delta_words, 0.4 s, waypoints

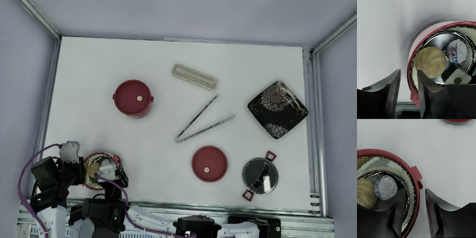R -243 950 13, -16 40 90, 98 -3 19, 33. L -374 940 2, 3 87 49, 100 0 -5, 27. Camera 1009, 0 98 21, 100 0 0

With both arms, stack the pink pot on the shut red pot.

R up 3 tipnear 1 close 1 L left 2 down 8 tipaway 0 open 1
